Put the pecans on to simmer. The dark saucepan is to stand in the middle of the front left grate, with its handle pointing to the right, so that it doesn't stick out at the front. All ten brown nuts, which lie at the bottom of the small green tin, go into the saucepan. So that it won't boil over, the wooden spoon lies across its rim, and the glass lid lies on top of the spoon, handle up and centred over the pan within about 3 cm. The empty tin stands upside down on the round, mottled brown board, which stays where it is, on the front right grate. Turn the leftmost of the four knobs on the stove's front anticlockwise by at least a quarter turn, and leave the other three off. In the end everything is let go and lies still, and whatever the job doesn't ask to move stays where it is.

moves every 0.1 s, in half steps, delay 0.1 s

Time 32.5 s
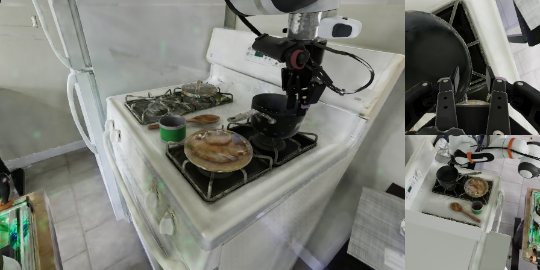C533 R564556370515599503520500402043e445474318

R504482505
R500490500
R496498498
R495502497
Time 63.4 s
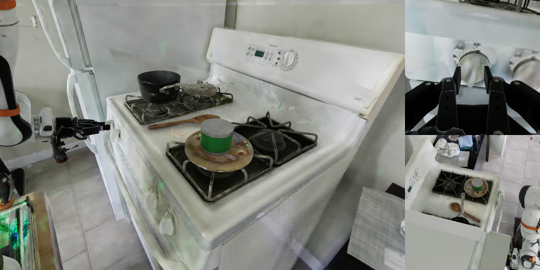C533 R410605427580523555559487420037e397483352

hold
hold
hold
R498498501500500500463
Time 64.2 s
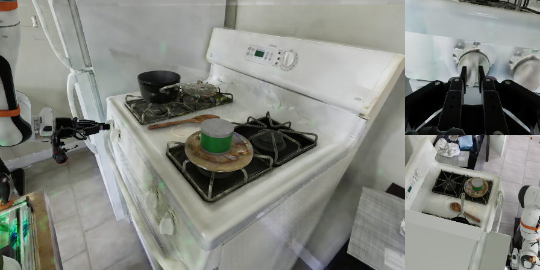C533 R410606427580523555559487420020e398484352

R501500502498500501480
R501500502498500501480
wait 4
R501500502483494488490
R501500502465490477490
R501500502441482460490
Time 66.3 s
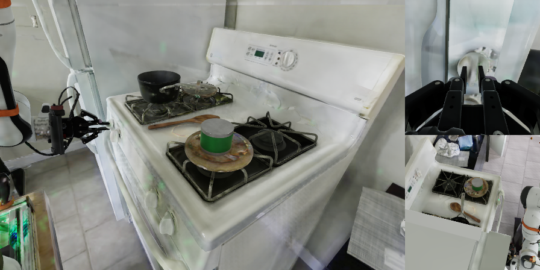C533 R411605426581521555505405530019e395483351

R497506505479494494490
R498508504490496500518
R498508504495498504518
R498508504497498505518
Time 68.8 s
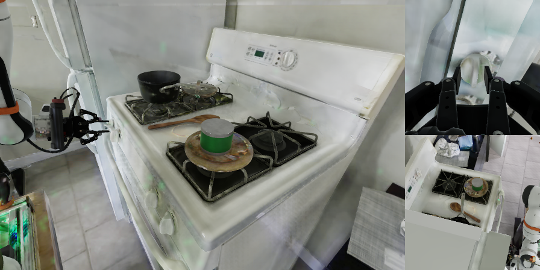C533 R409606425580525555502408539037e393480348

R499428439508514509500
R540392426511522514500
R569368417514526520500
R591358409519532529500
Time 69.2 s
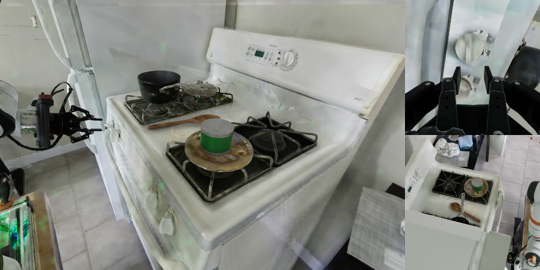C533 R411596415584529547512407535037e393471338

R603352405524534532500
R611364408537542542515
R612378413546546550515
R609404425556550555512
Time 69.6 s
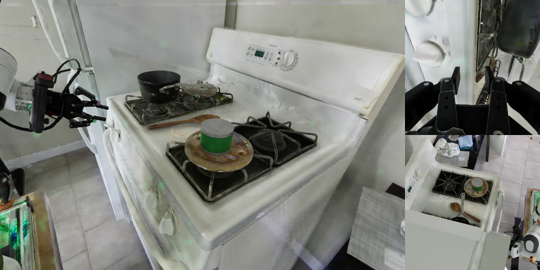C533 R426578403585542533539409516049e394457312

R607424438561552556500
R603442446564554556500
R598454453563554557500
R599468463563556557500
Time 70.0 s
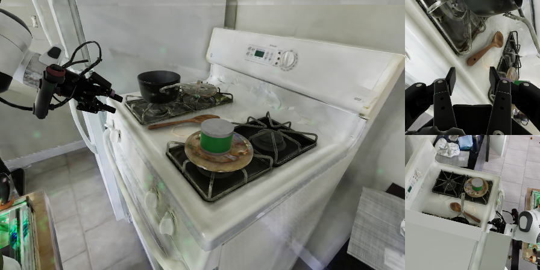C533 R441568395577559525564428474052e392453289

R600476470561558556500
R600494483559562553500
R600510493556566552500
R603534508550570552500
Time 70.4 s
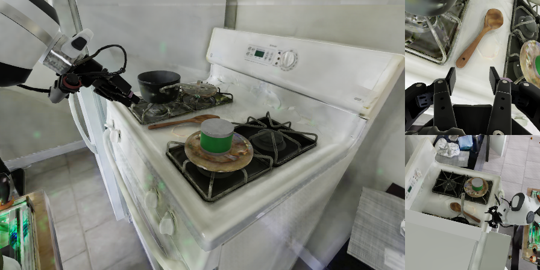C533 R454565392564572525566464434052e393454282

R608550525546574550500
R612566542534562542500
R615580555524550532500
R603582552509530521500
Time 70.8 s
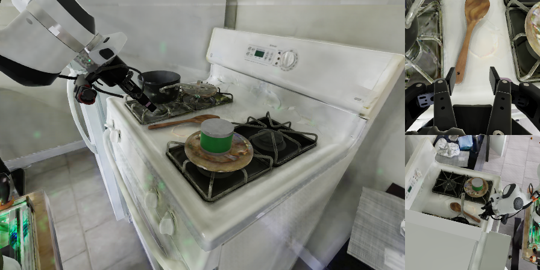C533 R468569393554580525545497411052e399453288

R589576548500516510500
R565558537495506504500
R546540527
R532526517495500497500
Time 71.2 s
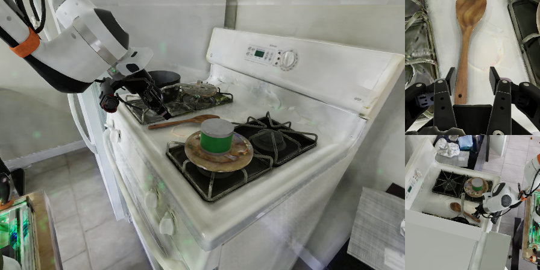C533 R475577398550583523538502408052e406454299

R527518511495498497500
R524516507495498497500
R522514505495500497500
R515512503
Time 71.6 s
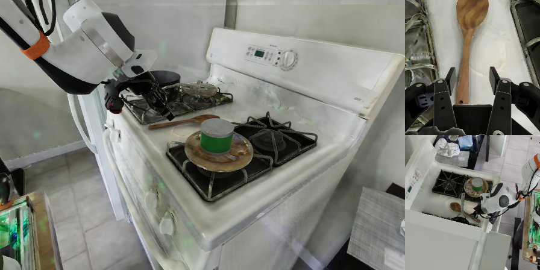C533 R478578399551583522538501408052e408455302

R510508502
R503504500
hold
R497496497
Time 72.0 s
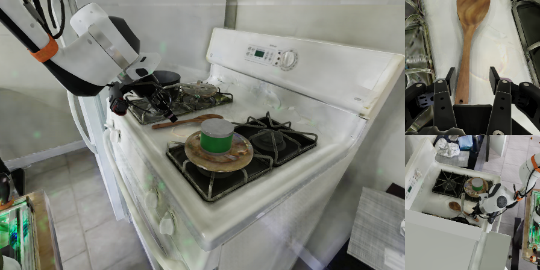C533 R479580400551583522539500408052e409455304

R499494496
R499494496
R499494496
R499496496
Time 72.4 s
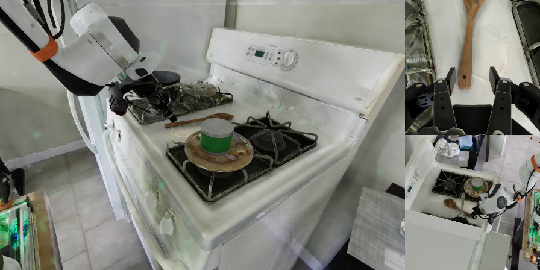C533 R479580400552583521538500408052e409455305

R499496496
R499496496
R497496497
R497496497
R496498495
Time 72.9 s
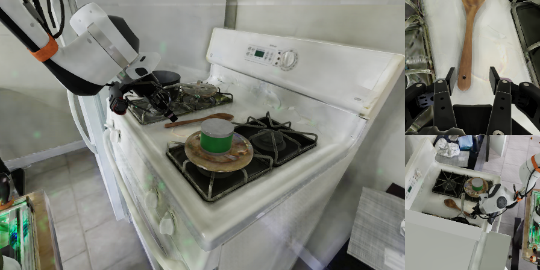C533 R479579400552583521538500408052e409455304

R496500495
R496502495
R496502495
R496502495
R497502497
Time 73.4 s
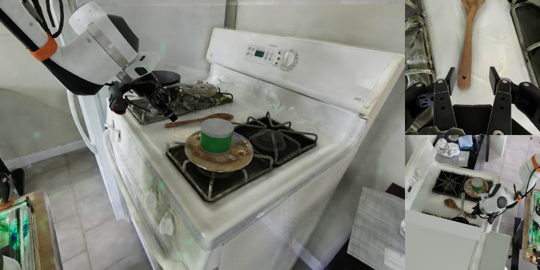C533 R479579400552583521538500408052e409455304

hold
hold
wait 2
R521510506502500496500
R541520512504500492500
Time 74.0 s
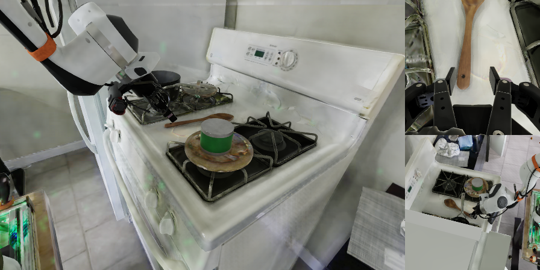C533 R479579399552583521538499408052e409455304

R562530522505500491500
R576538533504500492500
R582540543
R580540550
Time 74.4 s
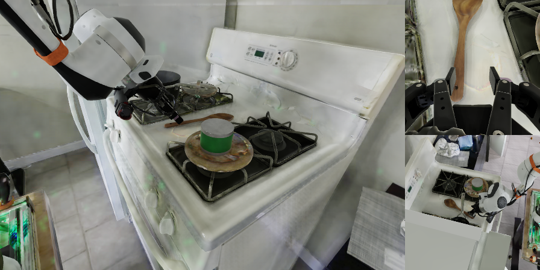C533 R487581399557579521536498407052e412456307

R572538552
R565538550
R555538545504496502500
R547538541504494502500
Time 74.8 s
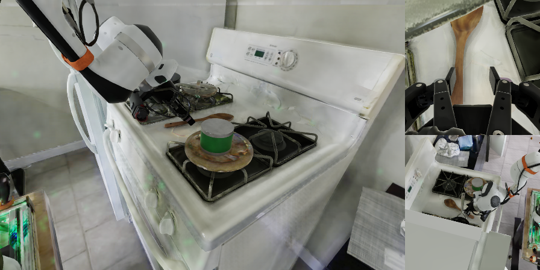C533 R496584403558579520535498406052e418459313

R534532534503494503500
R523526528503496503500
R515522524
R509518521
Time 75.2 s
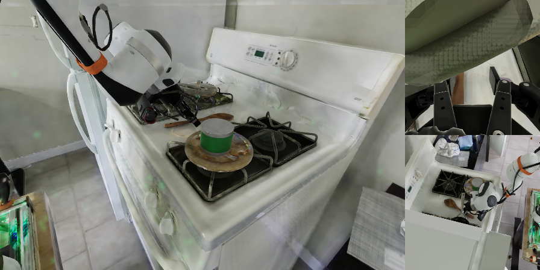C533 R499585405558579521535498407052e420461316

R508518519
R508518519
R508516516
R507512512
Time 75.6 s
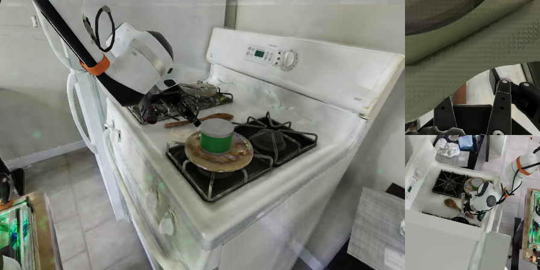C533 R499586406557579522536499407052e421462317

R505508506
hold
hold
R497494500
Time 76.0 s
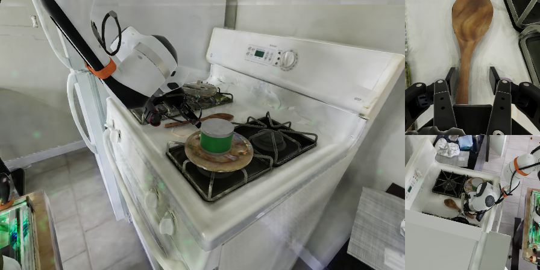C533 R500588407556580522537500407052e423463319

R496494498
R496496498
R496496498
R497496497
R497496497
R497496497
R497496497
R499496496499500498460
R499496496499500498460
R498498494499500498460
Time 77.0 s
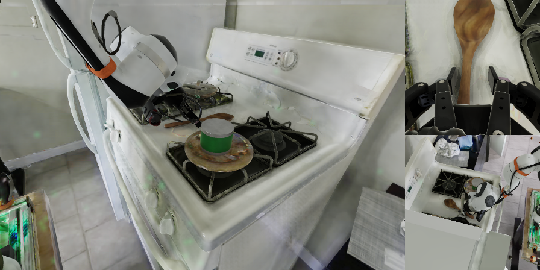C533 R500588408556579523537500407040e423463319

R498498494499500498461
R499500493499500498469
R499500493500500500479
R499500493500500500486
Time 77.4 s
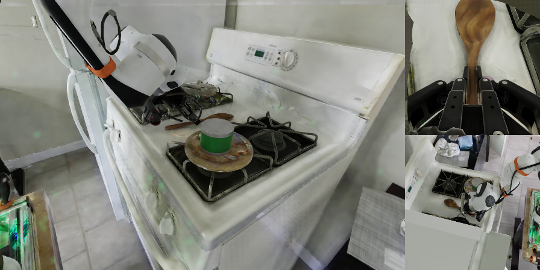C533 R500588408557579523538500407014e422463319

R499500496500500500486
R499502498500500500486
hold
hold
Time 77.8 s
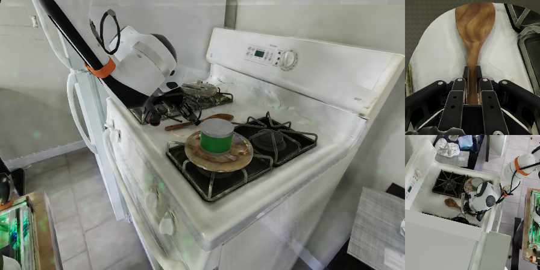C533 R500588407557579523538500407014e422462318

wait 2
R485490494
R469478487
R438468476500500503490
R414460465498500504490
R391454453495500507490
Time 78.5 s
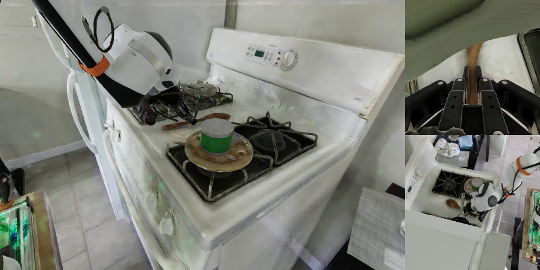C533 R495586406556580524538501408014e419461316

R379452444494500508490
R373448434489494512490
R371442425487490516490
R369436416483482524490
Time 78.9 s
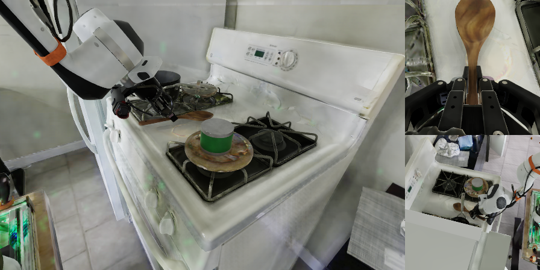C533 R475580399549584522539501408014e408455302

R368430412482478528490
R373420415481472531490
R378414422481466531490
R408390449486456524490
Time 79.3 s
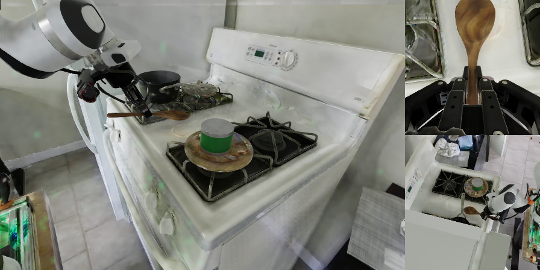C533 R456571388534592517549498413014e399454282

R437372474490448519490
R467350501493442514490
R487338519496438511490
R500336531496438508490
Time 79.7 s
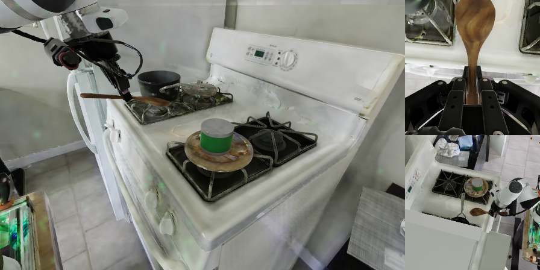C533 R448553385523595520570498428014e399457264

R504342536496440508490e527506486
R502372534495450507490e519498505
R503398532497460505490
R502436527495474504490
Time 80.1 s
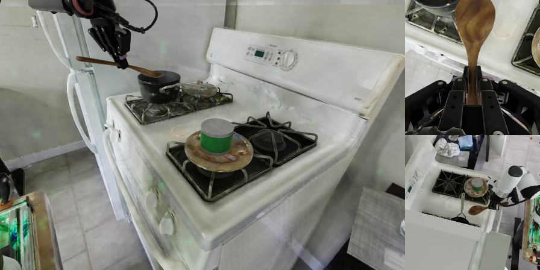C533 R449533387515596523585499448014e402459258

R502462522498484504490
R502478519498490504490
R502484519498494504490
R502484519
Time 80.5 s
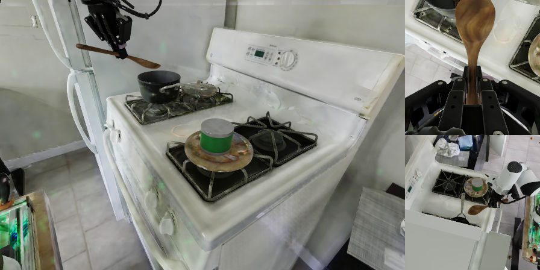C533 R448531388514596523588499452014e403459258

R504484520
R505486519
R506490513
R504496507
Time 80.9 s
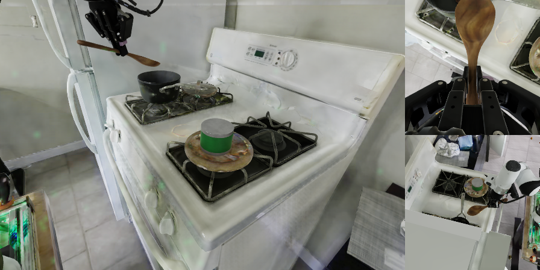C533 R449529390512597523589500454014e403458260

hold
hold
hold
hold
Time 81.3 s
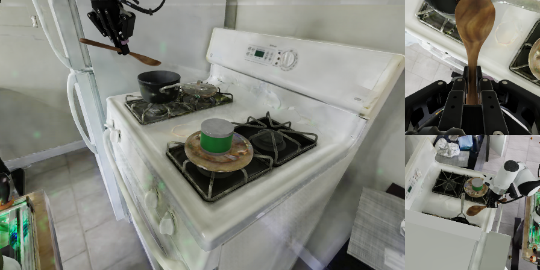C533 R449529391512597523589500454014e404458262

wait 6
R508502519506496498490
R516506544510490497490
R533512587519482492490
R547520622525476490490
R557528648528474490490
R563530658527472488490
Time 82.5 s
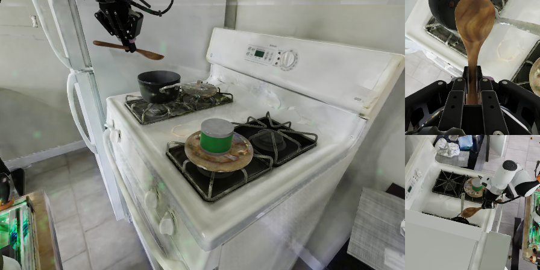C533 R453529403511593536593502464014e407456267

R568530664527474486490
R571530664529474484490
R562544644526478484490
R555558620523482484490
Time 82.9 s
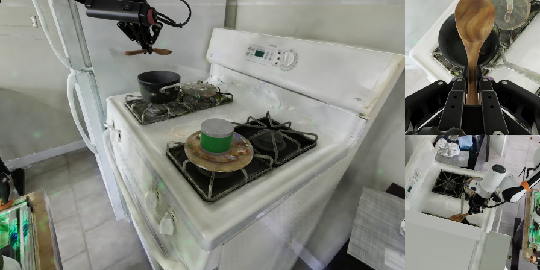C533 R460534423508586551597505478014e411454283

R544574588520488483490
R535582564519494485490
R527578542513498487490
R522572523507500486490
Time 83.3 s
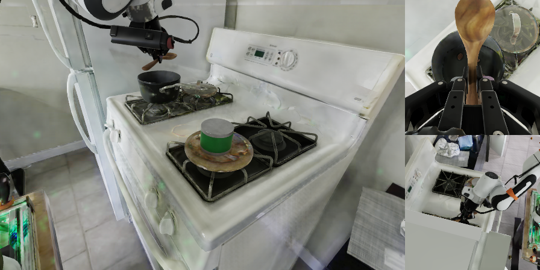C533 R463543433506581559598505483014e411454296

R520558512503500487490
R521544506501502489490
R521534503502502490490
R523528502502502490490
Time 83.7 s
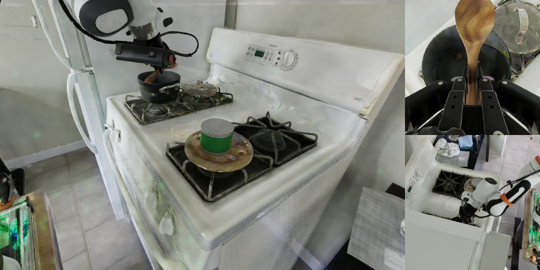C533 R463552435507579560599504484014e408455305

R523520502502502490490
R523512502501504489490
R521504503500504490490
R521502503500504490490
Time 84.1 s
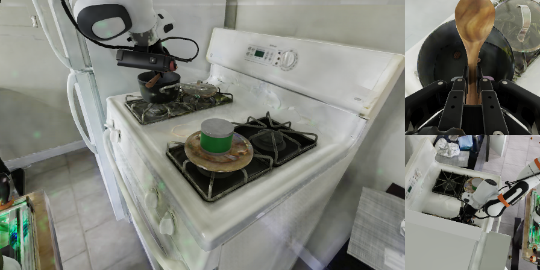C533 R463555435507579561599504485014e407456307

R521500503500504490490
R521500503500504490490
R518502503499502493490
R513504503
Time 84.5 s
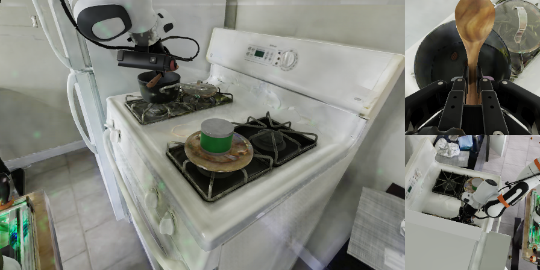C533 R465555435509579561599501483014e407456308

R507502502
R504500502
hold
hold
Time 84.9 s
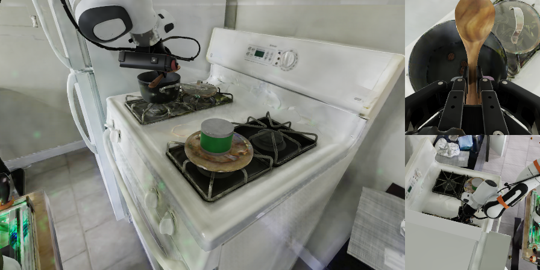C533 R466555436511579561599500483014e406456309

hold
hold
R499498498500500500538
R499496498500500500538
R497482497498500501537
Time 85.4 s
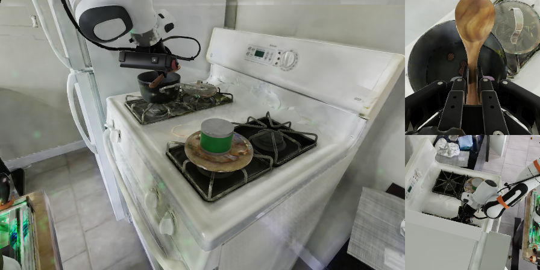C533 R466555436511579561599499483023e406456309

R496466495497502503528
R493432495494504505519
R489402493489504509510
R511406507489502512500
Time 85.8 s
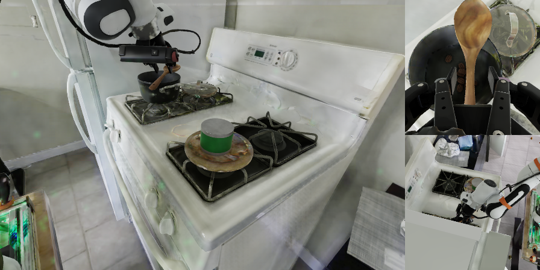C533 R467549437514581557598495483052e407456307

R533420522492502512500
R575458553492502509500
R603492581491502508500
R622538601491500502500
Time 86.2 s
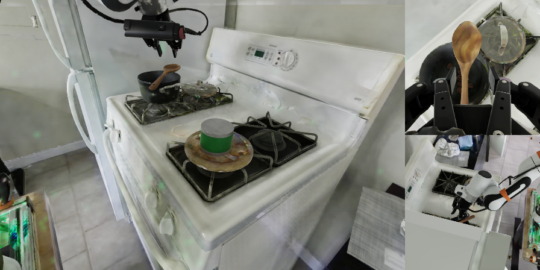C533 R474537441508582556599502483051e408457310

R632576616487500497500
R617612611489500496500
R601634598490500498500
R575622575493498501500
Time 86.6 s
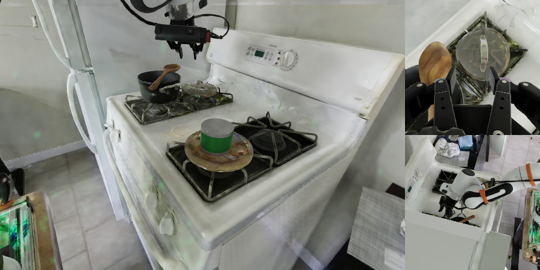C533 R492547454511584554598498482051e407467332

R556596558
R532552539
R514520527501498507500
R501502517504498507500
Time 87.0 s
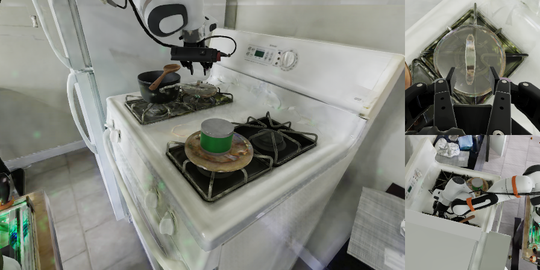C533 R499559460513585551598496483051e410476344

R496498511504498507500
R495502507502500509500
R495506504502500509500
R497506503502500509500
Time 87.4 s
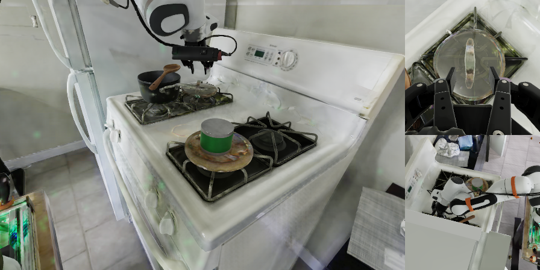C533 R499558461511585552599497483051e411477345

R498506501
hold
hold
hold
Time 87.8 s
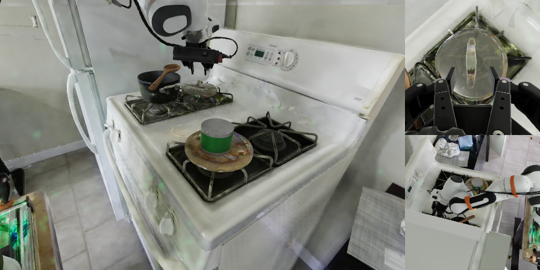C533 R499559461509585552599500483051e412477345

hold
hold
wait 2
R503518510497500500500
R505538522
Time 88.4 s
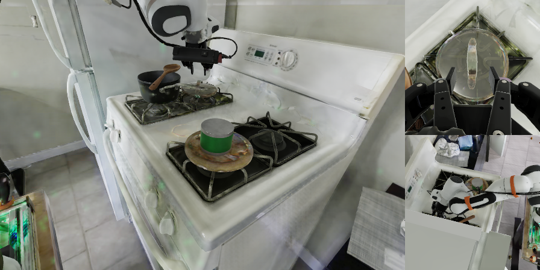C533 R498559461509585552599500483051e412478345

R508556535494500499500
R512568542493500501500
R515564540494502499500
R515554537
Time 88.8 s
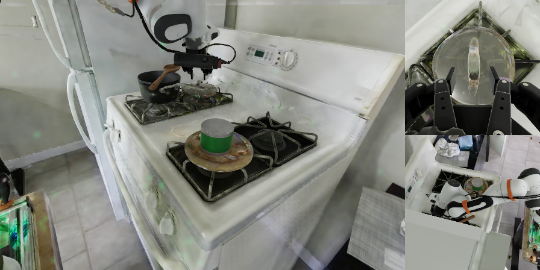C533 R498568465508586550599500485051e414483350

R512532527
R510512518
R506498511
R505492506
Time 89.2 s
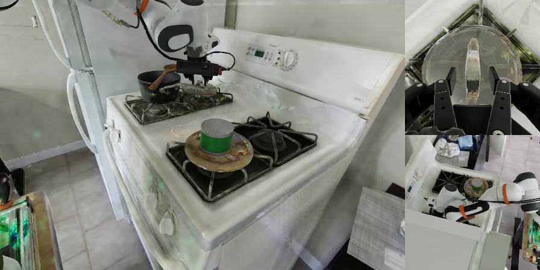C533 R500573468509587549599499485051e415488353

R503494503501504502460
R500498500500502500460
R499502498500500500460
R500502497499500498461
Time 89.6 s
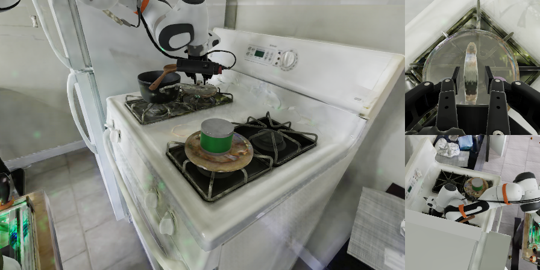C533 R500572469509586550599500483029e415488353

R500502497499500498471
R502502496499500498480
R502502496499500498480
R502502496499500498480
R502502496
R502502496
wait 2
